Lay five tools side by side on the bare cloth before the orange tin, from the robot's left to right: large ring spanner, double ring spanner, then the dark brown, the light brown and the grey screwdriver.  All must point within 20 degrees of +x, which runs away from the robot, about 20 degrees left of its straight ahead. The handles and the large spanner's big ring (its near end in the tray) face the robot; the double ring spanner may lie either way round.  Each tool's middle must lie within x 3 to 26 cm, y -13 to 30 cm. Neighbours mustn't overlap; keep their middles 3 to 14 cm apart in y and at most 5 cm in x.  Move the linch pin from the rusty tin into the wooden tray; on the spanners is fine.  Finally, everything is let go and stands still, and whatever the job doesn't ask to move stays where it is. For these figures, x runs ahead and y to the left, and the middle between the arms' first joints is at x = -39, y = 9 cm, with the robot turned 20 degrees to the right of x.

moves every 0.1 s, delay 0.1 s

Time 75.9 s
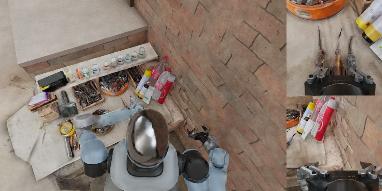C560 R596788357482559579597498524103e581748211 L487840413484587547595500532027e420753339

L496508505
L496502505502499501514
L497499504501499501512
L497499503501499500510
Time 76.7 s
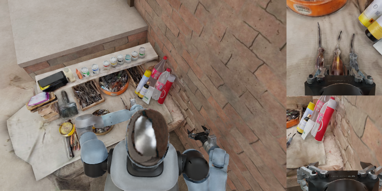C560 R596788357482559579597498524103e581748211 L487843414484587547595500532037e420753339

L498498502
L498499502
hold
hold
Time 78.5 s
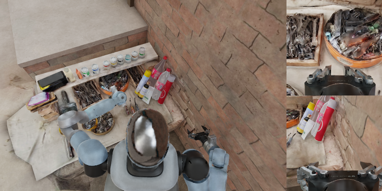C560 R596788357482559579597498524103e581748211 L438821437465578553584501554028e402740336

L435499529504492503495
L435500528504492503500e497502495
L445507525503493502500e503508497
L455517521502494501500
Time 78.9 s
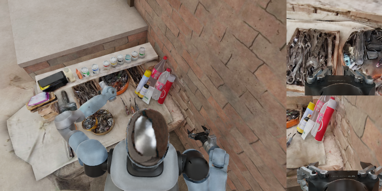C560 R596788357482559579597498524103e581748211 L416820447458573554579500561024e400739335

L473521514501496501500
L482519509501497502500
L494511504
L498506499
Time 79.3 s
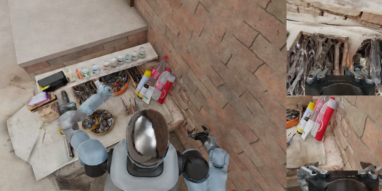C560 R596788357482559579597498524103e581748211 L406827453455571553576500565024e404741336

hold
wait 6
L497507506
L493515513500501500500
L491518511
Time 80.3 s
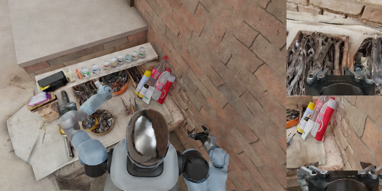C560 R596788357482559579597498524103e581748211 L406829455455571554576500565024e405742337

L489517507
L493514505
L495512503
L497507501500500500476
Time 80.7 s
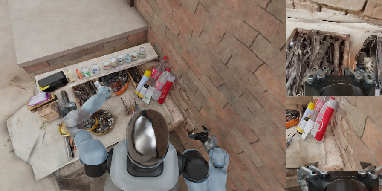C560 R596788357482559579597498524103e581748211 L403835458455571554576500565024e409744339

L498503500500500500476
L499501500500500500486
L500500500499500500487
L500500500499500500487
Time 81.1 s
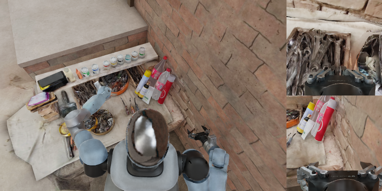C560 R596788357482559579597498524103e581748211 L402837458455571554576500565013e410745340

L500500500500500500487
hold
L502488498499502501490
L504475497498503502490
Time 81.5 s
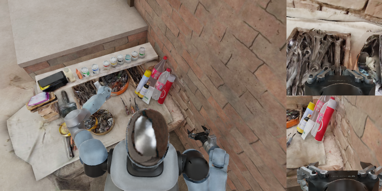C560 R596788357482559579597498524103e581748211 L402836458455572553577501564013e410744339

L522468485499505503490
L542469473499508504490
L561484462497510504490
L565494458497510504490e497514485
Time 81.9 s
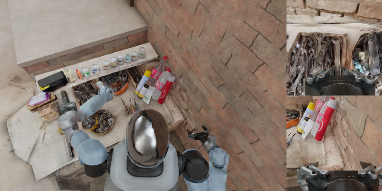C560 R596788357482559579597498524103e581748211 L411826449454571554580507559013e403742335

L563500457497510504490e503520486
L563503455497509504490
L561508458497508504490
L559514459497508504490
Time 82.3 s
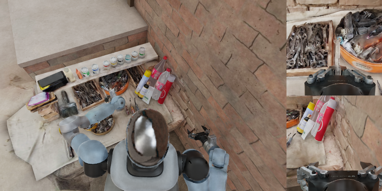C560 R596788357482559579597498524103e581748211 L435827432455570556586516549013e404748331

L539526471498507504490
L524537482498506503490e518523493
L506535491498503503490e514519492
L502530494
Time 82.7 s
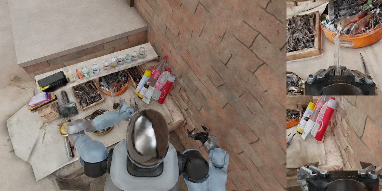C560 R596788357482559579597498524103e581748211 L449837422457569558589521540013e411754331

L498517500
L498512500
L499508499499500500514
L500505499499500500513
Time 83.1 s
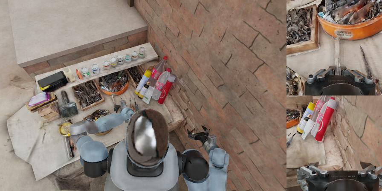C560 R596788357482559579597498524103e581748211 L449843422457569558589522540013e413757329

L500501499500500500512
hold
hold
hold
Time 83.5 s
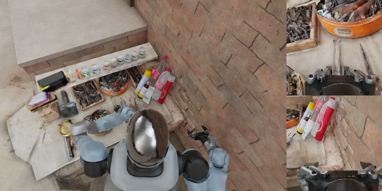C560 R596788357482559579597498524103e581748211 L449844421457570557589522540025e413757329

hold
L499488500499500499500
L499476500498499497500
L484460506498499494500
L469452510497499492500
L448457514497499492500
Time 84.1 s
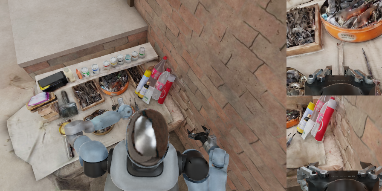C560 R596788357482559579597498524103e581748211 L445835421460575553590519540025e406752328

L443466515497499491500e461472478
L433478512496498492500e466475475
L432484512496498491500
L429491511495498492500
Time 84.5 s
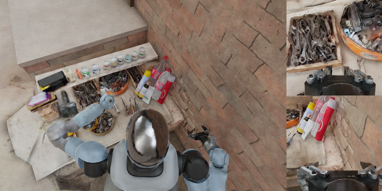C560 R596788357482559579597498524103e581748211 L419823426472583547592509539025e390739319

L427492512496497493500
L436497512497497494500
L444502511497497494500
L465509509497498495500
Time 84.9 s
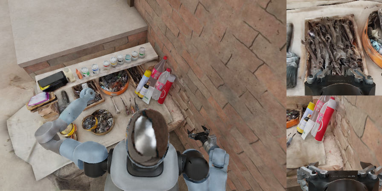C560 R596788357482559579597498524103e581748211 L395823430480588542592501540025e384732315

L476512508498498498500
L492509505
L497503501
hold
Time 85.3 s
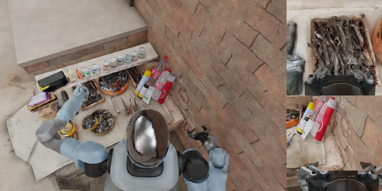C560 R596788357482559579597498524103e581748211 L390826431481590540591501542025e385732317

L500498501
L500498501
L500498501
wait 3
L499508502500503499500
L497517502500506499500
L494522500499504500500
L496521500
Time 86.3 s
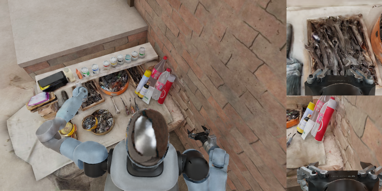C560 R596788357482559579597498524103e581748211 L389830433484589542593500537026e385732318

L499517501e503497509
L498514500e501494508
L496506500500500501475
L498502500500499501475
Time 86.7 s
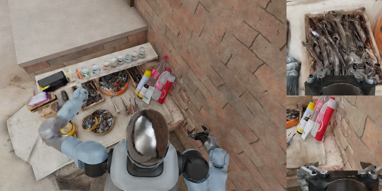C560 R596788357482559579597498524103e581748211 L388835433484590541593500536017e386732320

L500501501500500500484
L501501501500500500488
L500501500500500500488
L500501500500500500488
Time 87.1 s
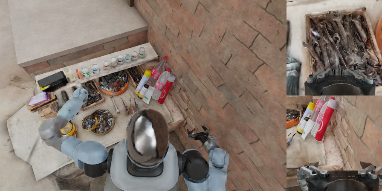C560 R596788357482559579597498524103e581748211 L388835433484590541593500537012e386732320

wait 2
L502489499
L504476499
L529472497
L554477493
L576489488501503499490
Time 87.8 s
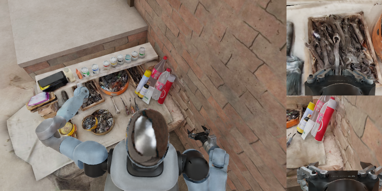C560 R596788357482559579597498524103e581748211 L393828431482590540592501538013e385731319

L577494486501503499490
L577498486
L576500486
L575503485
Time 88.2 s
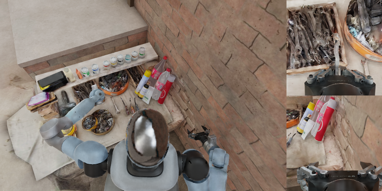C560 R596788357482559579597498524103e581748211 L422826426483589542593501537013e388735321

L575504484500502499490
L571509484
L568514485500502500490
L546526489
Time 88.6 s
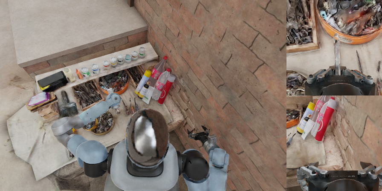C560 R596788357482559579597498524103e581748211 L454829420484589542593500536013e399745328

L527535493e522524501
L504534497e513518496
L502528497
L498516501
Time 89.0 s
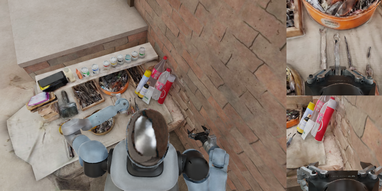C560 R596788357482559579597498524103e581748211 L461840418485589542594500535013e406751329

L499512499
L500505500500500500514
L500503500500500500513
L500500501500500500511
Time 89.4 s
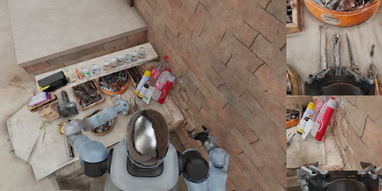C560 R596788357482559579597498524103e581748211 L461844418484589542594500535022e407753329

hold
hold
hold
L499489500499495499500
L499478500499489497500
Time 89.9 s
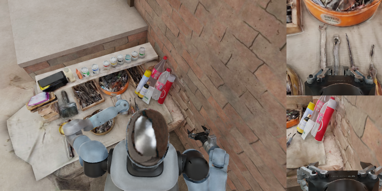C560 R596788357482559579597498524103e581748211 L460844418484590541593501536024e407753329

L496461497499480495506
L490453489498474494506
L480455481499472493516
L471463472499471494513
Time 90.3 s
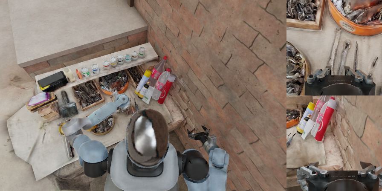C560 R596788357482559579597498524103e581748211 L456830414478592532578497563030e406751329

L466478462498471494519
L464485462499472495513
L462494459498472495519e467469482
L463498458497472495513e471477475
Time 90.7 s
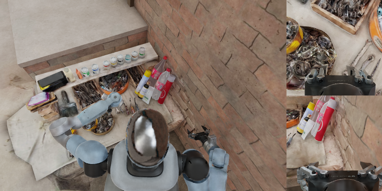C560 R596788357482559579597498524103e581748211 L442822399476595519543493590052e394740325

L465505467498475495512
L468512474498477495506
L475514485498483497500
L481514494499488498500
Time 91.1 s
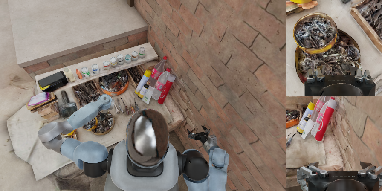C560 R596788357482559579597498524103e581748211 L429825386478597507509495599065e386735316

L491508499500494499500
L495503499
hold
hold
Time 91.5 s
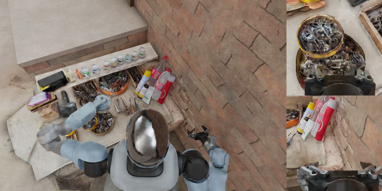C560 R596788357482559579597498524103e581748211 L426827386479598505502495600065e385736314

L495509497498498501500
L491518494496497502500
L491522494497497502500
L493521496
L495516498
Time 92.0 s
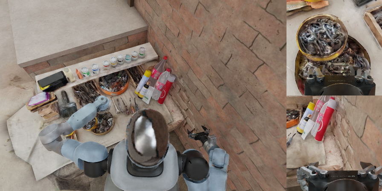C560 R596788357482559579597498524103e581748211 L423833385477597502499498600065e386737315

L497513498
L499507499499500500460
L500504499499500500460
L501501499500501500460
